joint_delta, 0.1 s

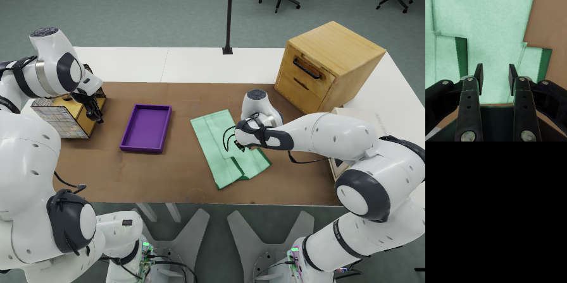R joints 29 0 2 -132 2 129 0, 431 -119 83, -1 -1 -100, 52 -86 0, 34. L joints 10 -26 -1 -121 -1 93 80, 395 473 340, 0 0 -100, -92 -38 0, 34. Camera -165 16 1008, 56 2 -83, 3 -100 -1

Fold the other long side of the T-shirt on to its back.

R480483481469498521461499 L500500500500500500500501
